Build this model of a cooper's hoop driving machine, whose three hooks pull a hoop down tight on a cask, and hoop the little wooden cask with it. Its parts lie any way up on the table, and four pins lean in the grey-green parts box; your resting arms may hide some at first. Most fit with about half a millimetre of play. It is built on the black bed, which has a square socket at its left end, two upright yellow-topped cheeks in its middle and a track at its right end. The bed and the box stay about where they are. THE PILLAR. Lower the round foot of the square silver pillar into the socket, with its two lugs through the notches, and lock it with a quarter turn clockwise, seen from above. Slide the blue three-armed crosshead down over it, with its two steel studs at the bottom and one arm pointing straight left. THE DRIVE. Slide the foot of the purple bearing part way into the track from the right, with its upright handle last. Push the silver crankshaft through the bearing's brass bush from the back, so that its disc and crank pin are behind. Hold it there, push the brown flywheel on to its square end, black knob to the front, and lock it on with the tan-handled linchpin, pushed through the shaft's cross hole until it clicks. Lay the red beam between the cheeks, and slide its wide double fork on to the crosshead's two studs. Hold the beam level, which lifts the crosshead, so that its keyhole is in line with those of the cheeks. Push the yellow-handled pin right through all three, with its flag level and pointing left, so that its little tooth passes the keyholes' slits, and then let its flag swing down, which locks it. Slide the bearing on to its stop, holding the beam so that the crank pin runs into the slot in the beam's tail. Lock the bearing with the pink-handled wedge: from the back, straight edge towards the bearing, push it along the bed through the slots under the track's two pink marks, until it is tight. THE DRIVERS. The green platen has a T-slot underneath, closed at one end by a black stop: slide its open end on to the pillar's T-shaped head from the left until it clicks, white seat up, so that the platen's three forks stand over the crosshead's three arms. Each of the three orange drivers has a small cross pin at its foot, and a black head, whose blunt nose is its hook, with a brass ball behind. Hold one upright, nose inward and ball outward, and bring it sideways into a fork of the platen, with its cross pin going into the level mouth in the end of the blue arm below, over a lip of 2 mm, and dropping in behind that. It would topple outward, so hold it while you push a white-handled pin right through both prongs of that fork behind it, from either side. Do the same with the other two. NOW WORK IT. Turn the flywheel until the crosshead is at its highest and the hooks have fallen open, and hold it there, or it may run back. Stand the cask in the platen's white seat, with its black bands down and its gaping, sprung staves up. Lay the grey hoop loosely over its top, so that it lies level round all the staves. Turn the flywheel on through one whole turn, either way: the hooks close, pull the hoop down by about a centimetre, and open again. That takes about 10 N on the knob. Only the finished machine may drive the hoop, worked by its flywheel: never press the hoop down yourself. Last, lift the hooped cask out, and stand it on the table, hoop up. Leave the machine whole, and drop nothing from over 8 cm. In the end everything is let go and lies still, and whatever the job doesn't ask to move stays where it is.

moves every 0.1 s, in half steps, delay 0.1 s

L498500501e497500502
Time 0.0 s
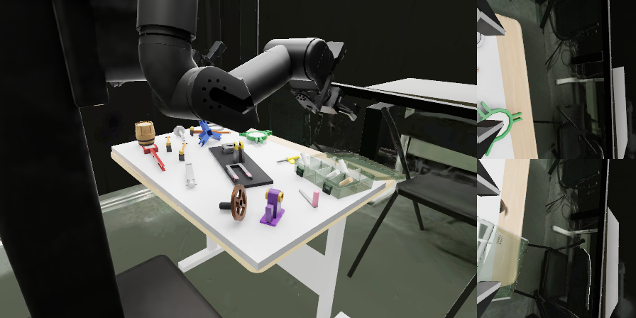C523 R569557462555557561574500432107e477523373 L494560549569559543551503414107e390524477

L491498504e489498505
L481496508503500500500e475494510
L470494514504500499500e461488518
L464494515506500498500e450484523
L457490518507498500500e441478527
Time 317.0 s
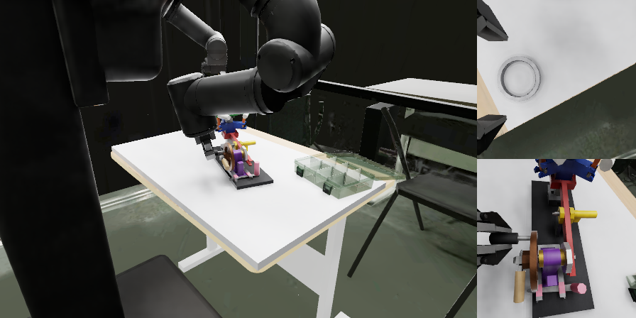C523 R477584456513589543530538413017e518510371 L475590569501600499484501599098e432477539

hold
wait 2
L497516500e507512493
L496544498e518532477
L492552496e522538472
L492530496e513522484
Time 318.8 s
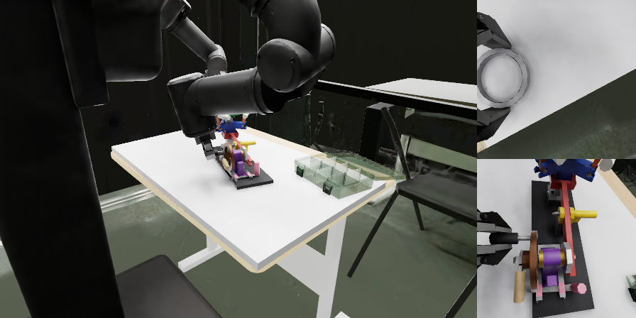C523 R477584456513589543530538413017e518510371 L474602569500600499484501599081e437486532

L498500501500500500460
L496484501
L496466501
L504442502
L508430501
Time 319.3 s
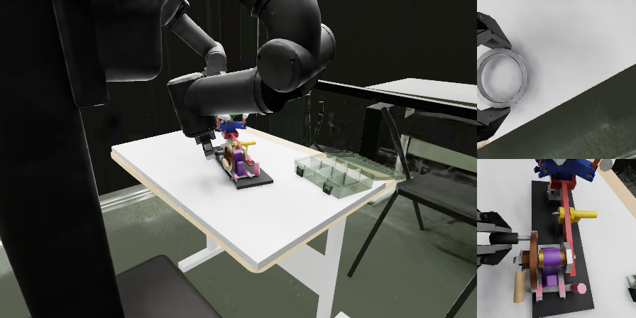C523 R477584456513589543530538413017e518510371 L473598569499600500484500599081e435483535

L510452503
L507482503
hold
hold
hold
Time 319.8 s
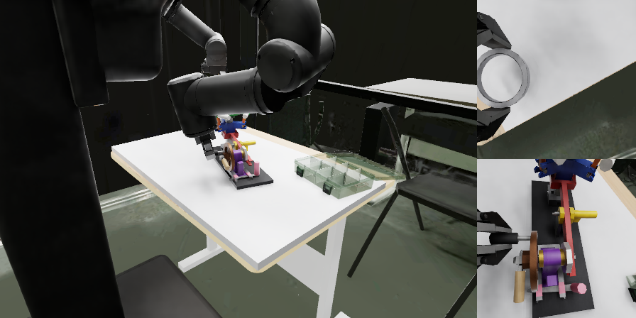C523 R477584456513589543530538413017e518510371 L474591569500600500484500599081e431476540

L507470503
L515442504500502500490
L529408509500504497490
L532394507500506497490
L535384507502506499490
L536382502502506499490
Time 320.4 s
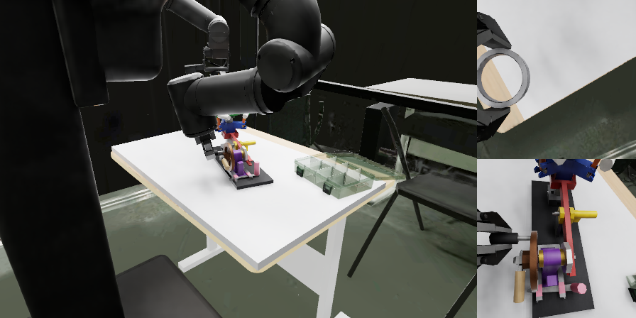C523 R477584456513589543530538413017e518510371 L477573569499600499487501599081e429466544

L536380499500506497490
L535382497500506497490
L535382490
L534382486500506497490
L536382482500508497490
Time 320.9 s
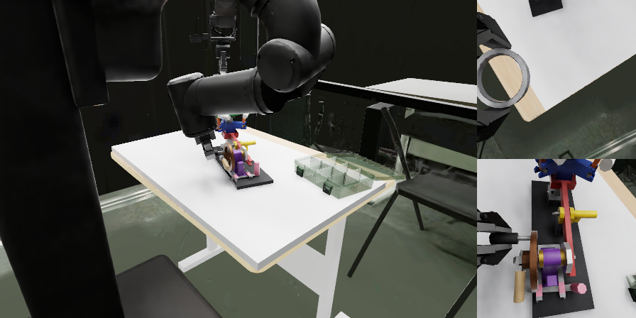C523 R477584456513589543530538413017e518510371 L484545568499600499491501600081e429450545

L535384477502508499490
L535386470502506499490e520420483
L536386465500506497490e521416478
L530390466504506499490
L528394456503506500490
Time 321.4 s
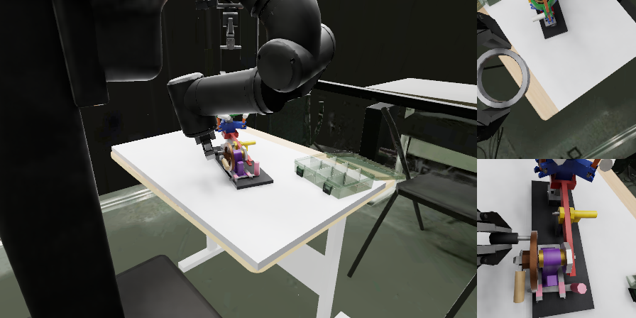C523 R477584456513589543530538413017e518510371 L492517560499600499497501600081e433433542

L530402442502506499490
L530406432500506497490e520424459
L524430434500506497490e516426460
L514450446506504501490
L509462447503504500490
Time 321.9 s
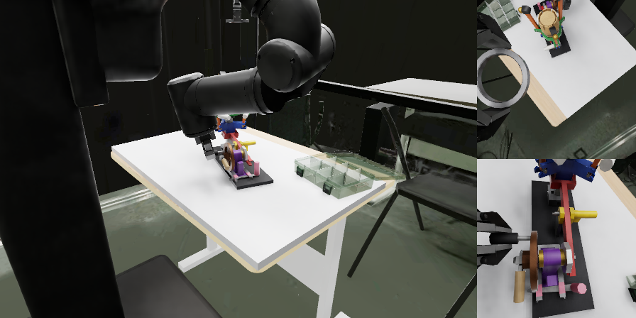C523 R477584456513589543530538413017e518510371 L498496543500600498502502600081e437418534

L507474465
L504492460e504456468
L502504440501502502490e508450460
L498502438505504504490
L497500465
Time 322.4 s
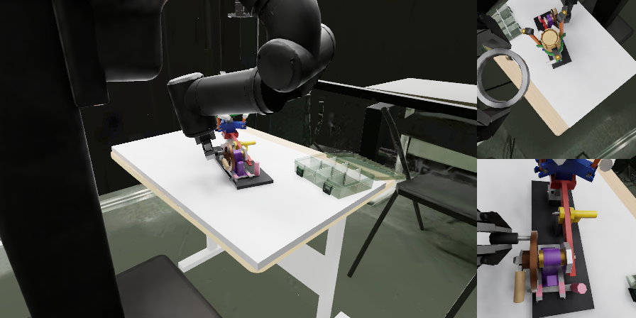C523 R477584456513589543530538413017e518510371 L500493529500600498504502600081e439409527

L496516463503504500490
L495532452
L490540441500504500490
L492526464
L491532470501504502490
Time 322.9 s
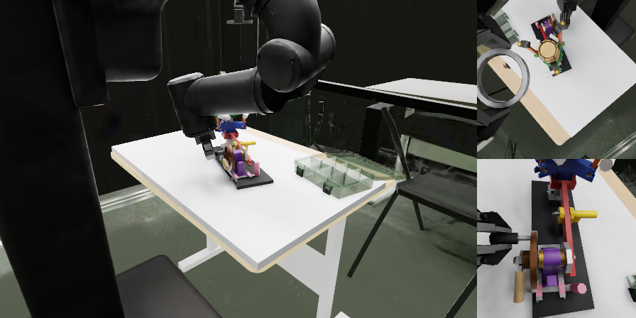C523 R477584456513589543530538413017e518510371 L500499517500600499507501600081e440406524

L491546463
L484558453500504503490
L486540470
L487542475500504503490e507526517
L489554471e509536523
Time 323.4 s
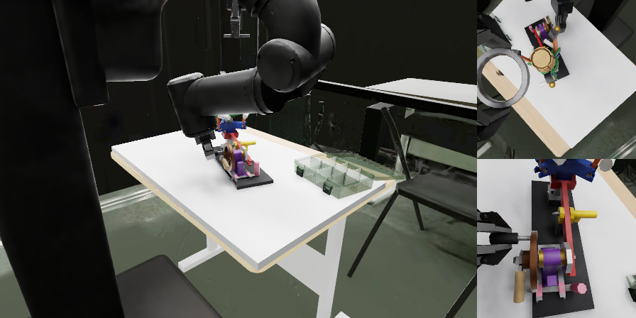C523 R477584456513589543530538413017e518510371 L497509508499600500510500600081e443407523

L484566457497504500490
L489542471
L487542478
L488556476500504500490
L482564474e517548517
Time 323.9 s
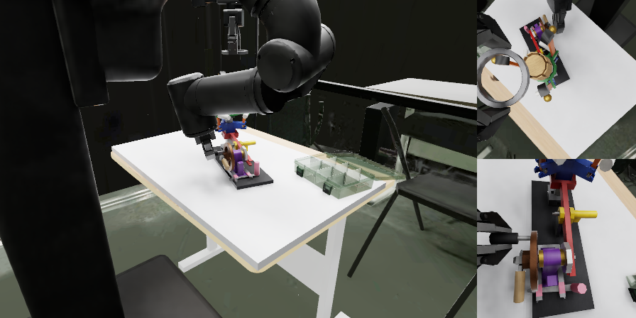C523 R477584456513589543530538413017e518510371 L495521501501600500512500599081e445414527

L487544482e510542517
L490534483
L494532485500502500490
L491532487
L493528493e504530512
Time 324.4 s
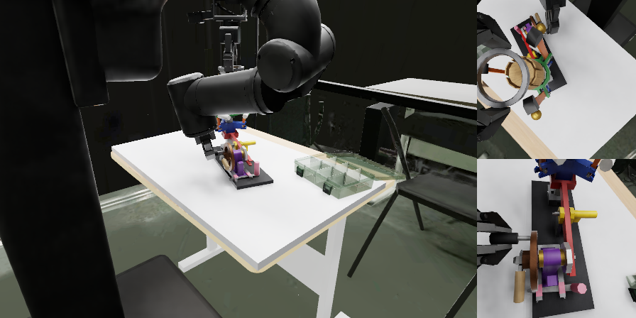C523 R477584456513589543530538413017e518510371 L493532497500600499513501599081e448422530

L494522495500502500490e500532514
L497512492
L498510494
L499512496
L497514495
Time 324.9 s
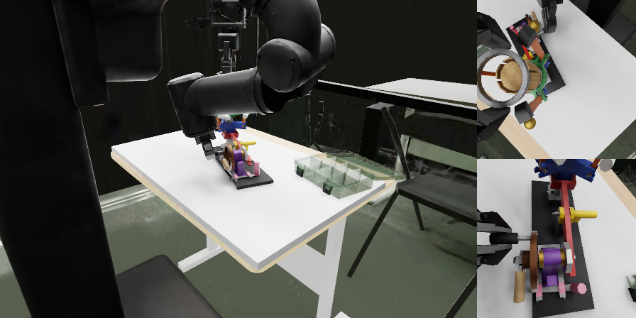C523 R477584456513589543530538413017e518510371 L491536495499600499514501599081e448427531

L495514496500502500490
L496514498e501524509
L497510500e500520507
hold
hold
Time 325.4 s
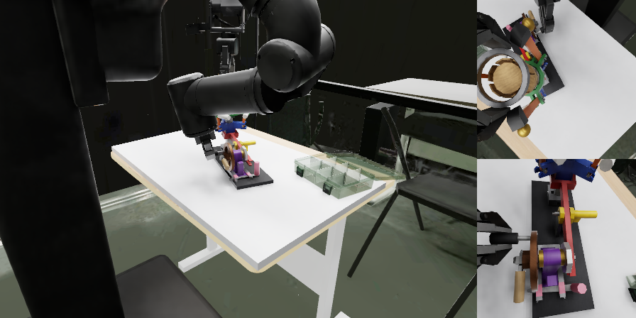C523 R477584456513589543530538413017e518510371 L490539495499600499515501599081e448430533

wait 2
L502504499e503502498
L502512499e508508497
L499516498e508510497
L497512500e506508498
L498506501
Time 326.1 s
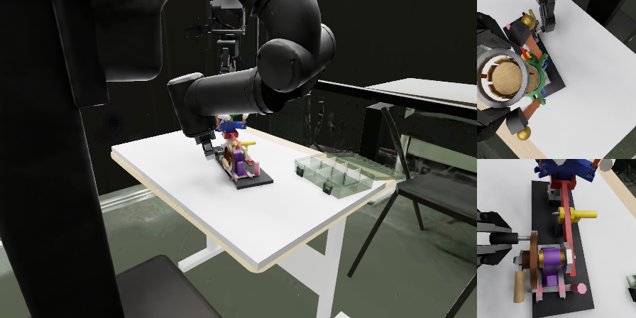C523 R477584456513589543530538413017e518510371 L491541494500600499515501599081e449431533

hold
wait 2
L498506501
L498510501
L499514498
L499514498
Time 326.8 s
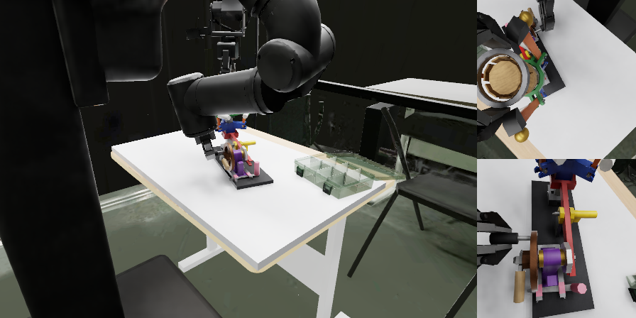C523 R477584456513589543530538413017e518510371 L491542495500600499515501599081e449432533

L498508501501500502514
L498502501501500502512e500512503
L500500500500500500510e498510504
hold
hold
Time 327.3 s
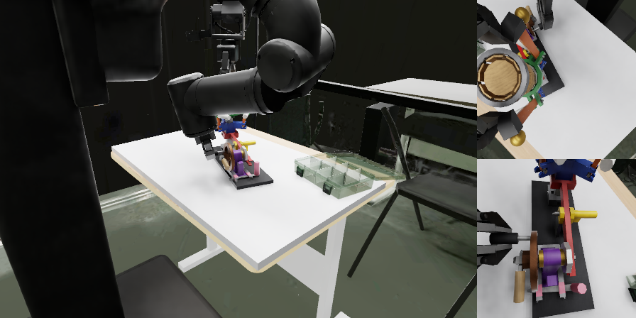C523 R477584456513589543530538413017e518510371 L491544495499600500515500599092e449434533

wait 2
L502486499
L500474500
L500456500
L500446500
L504440502
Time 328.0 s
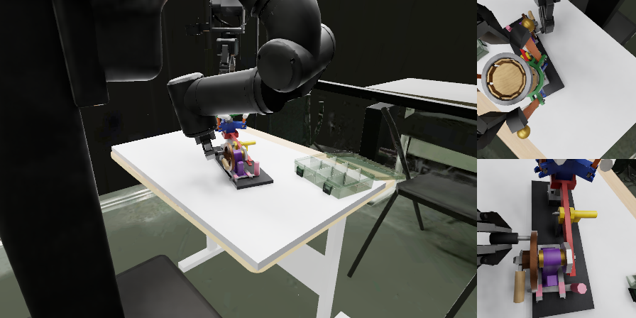C523 R477584456513589543530538413017e518510371 L491538494499600499515501599092e448431533

L504438502
L502462503e490486502
L501486502e495502503
hold
hold
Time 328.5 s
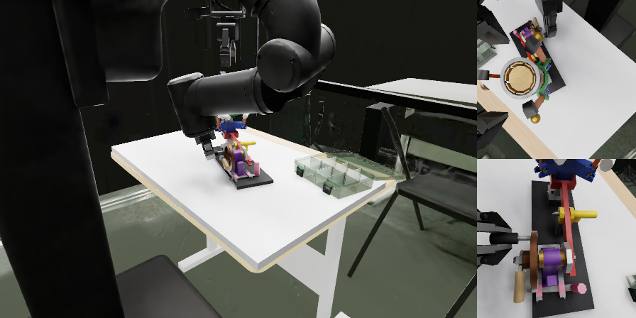C523 R477584456513589543530538413017e518510371 L491529495500600500515500599092e445425533

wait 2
L484474502506502501500
L471448504513502501500
L455464512515506497500
L439496518512508496500
L437512518512508499500
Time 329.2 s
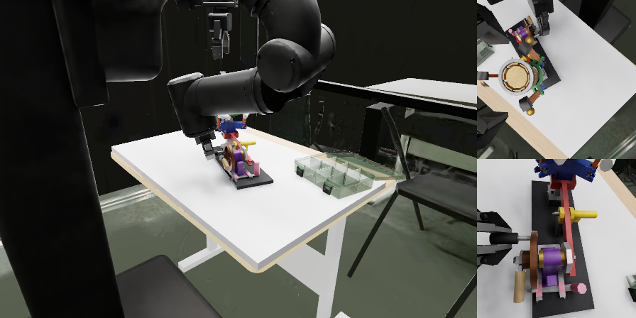C523 R477584456513589543530538413017e518510371 L486522495500600506517494598092e441420533

L447528515510510498460
L452546515509512496460
L448556512508510497460
L451560510508514497460
L457564508508516497460
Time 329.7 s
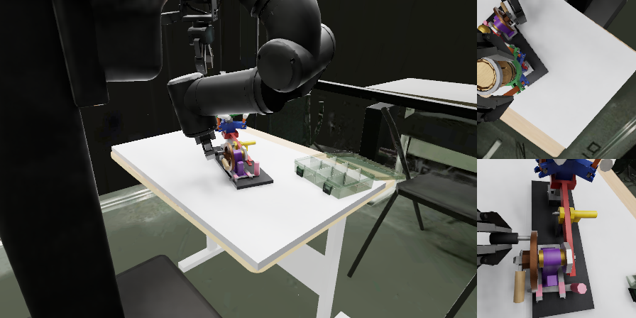C523 R477584456513589543530538413017e518510371 L472532500506598516527483595046e435425538

L459566507506516498461
L464568508505518497476
L469570507507522495491
L469570505507520495500
L475572503507522495500
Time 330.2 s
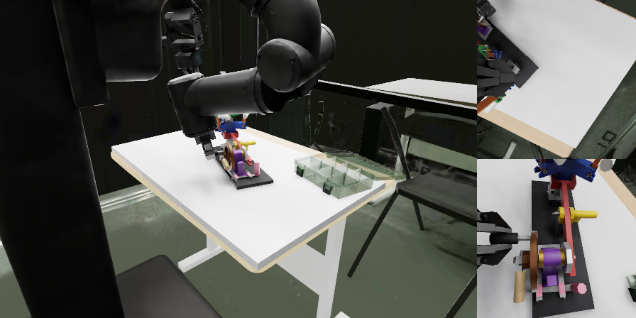C523 R477584456513589543530538413017e518510371 L465548503515596521542474587000e435437542

L482574503507526495500
L485560503505520497500
L491560501507520495500
L501568502509528491500
L496552501505520497500
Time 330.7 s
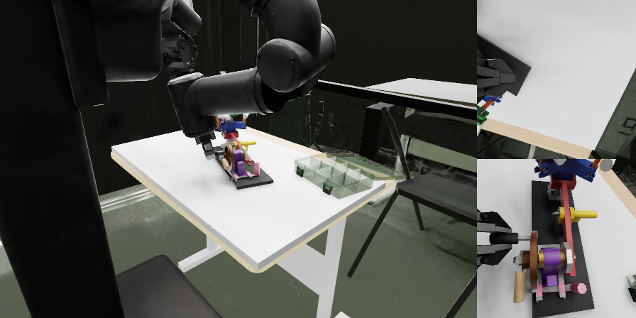C523 R477584456513589543530538413017e518510371 L463564503527594523558465574000e439449541

L500552500505520497500
L517562500509528491500
L517568496511532492500
L524562495513532491500
L531556493513532491500
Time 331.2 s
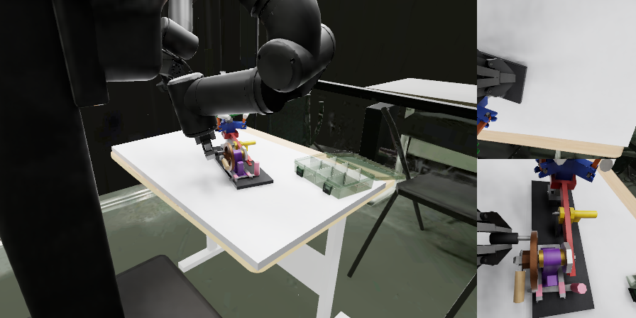C523 R477584456513589543530538413017e518510371 L468579503539589522570455555000e445461537

L534552493513532491500
L537544493515532490500e514548475
L538538495515530490500e507548478
L521536492507516493500
L507536495
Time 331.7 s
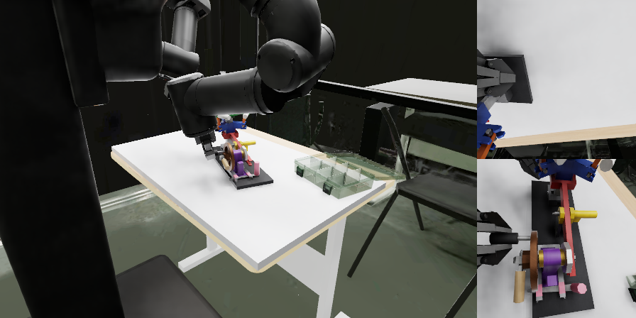C523 R477584456513589543530538413017e518510371 L477590501553582520577443530000e450473530

L499530498
L498524501e481526504
L498518501e474524508
L498514501
R500490497 L502506499
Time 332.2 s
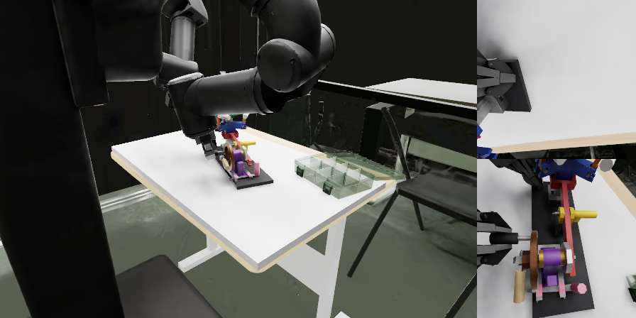C523 R477584456513589543530538413017e518510371 L477596501554582520577443528000e448479529

R501482494 L502506499
R504474485 L502506499
R508470477 L500506500e483512507
R511476468 L500506500e479512508
R500500500 L500500500500500500500
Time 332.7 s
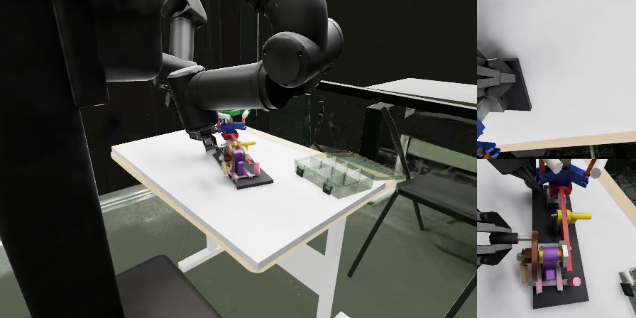C523 R478579454513589544530539413017e520508368 L478596501555581520576442528000e447480530

R500500500 L500500500
R502498496
R503496493
hold
Le509494496
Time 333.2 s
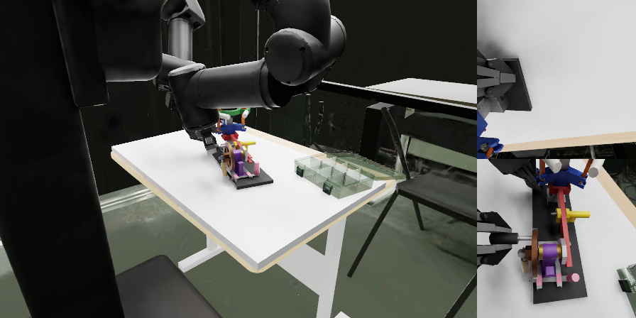C523 R479578452513589544530538413017e521507367 L478596501555581520576442528000e445481531

Le509494496
hold
hold
hold
R504498492
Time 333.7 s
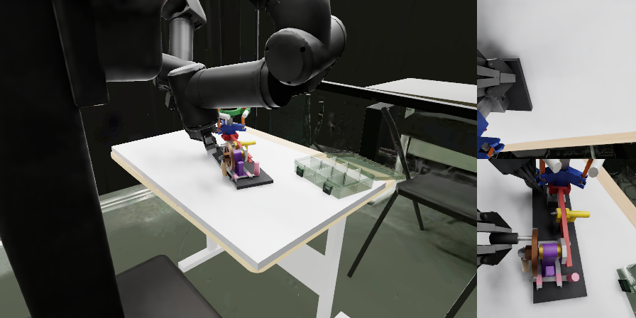C523 R479578452513589543530538413017e521507366 L478596501555581520576442528000e446480530

R507494483
R508496477
R508500477
R512506475
R511512470
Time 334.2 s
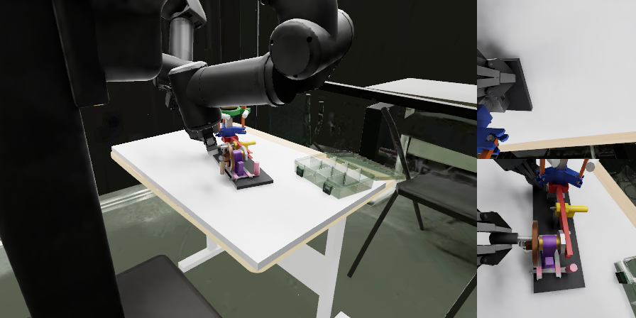C523 R480577448512589544531538413017e522504363 L478596501555581520576442528000e446480530

R512516472
R512520472
R510524473
R510526473
R510526476
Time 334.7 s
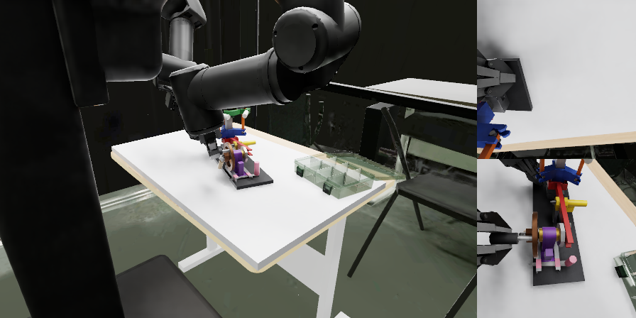C523 R481578444512588546531541414017e523502359 L478596501555581520576442528000e446480530

R508528477
R506526481
R506528484
R505524489
R503518493
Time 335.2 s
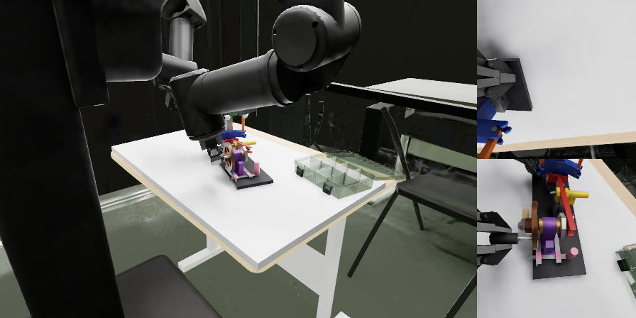C523 R482581442512588545530540413017e522502358 L478596501555581520576442528000e446480530

R502516496
R502516499
R502516499
R500516500
R497526507
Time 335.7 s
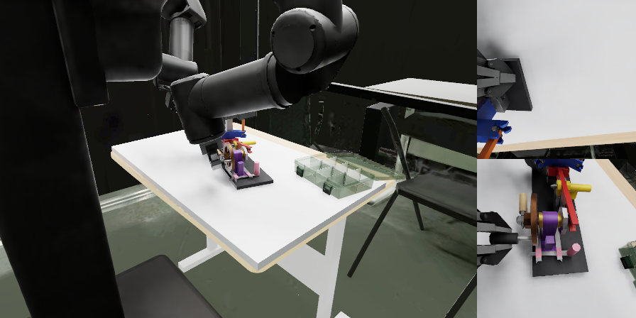C523 R483585441513589544530538413017e522503359 L478596501555581520576442528000e446480530

R496536512
R495534523
R491530529
R488518535
R486510539
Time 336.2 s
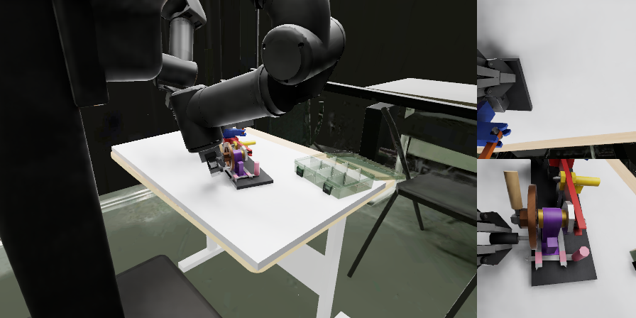C523 R481592446513589543530538413017e519507364 L478596501555581520576442528000e446480530

R484498540
R484488543
R484476540
R484466540
R488454531506498501490
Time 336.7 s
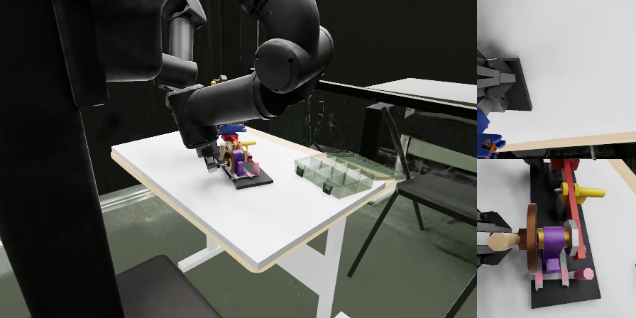C523 R479591452513590541530536412017e517510370 L478596501555581520576442528000e446480530

R491448526506498501490
R499462513
R502474503
R503486500
R503494500
